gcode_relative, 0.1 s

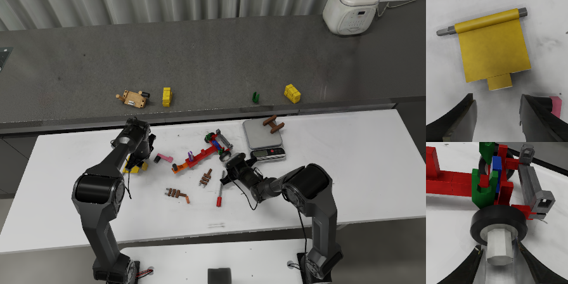R 380 -62 20, 76 40 -51, 54 -83 16, 24. L 376 268 69, 4 18 -98, 87 -48 -6, 37. Camera -98 10 933, 53 -1 -85, -5 -100 -2

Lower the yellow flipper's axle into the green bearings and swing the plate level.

T1 G91 G1 X0.0 Y0.0 Z0.0 A0.0 B0.0 C0.0 S0.0
T2 G91 G1 X-0.6 Y1.0 Z0.0 A0.1 B0.8 C-3.3 S38.4
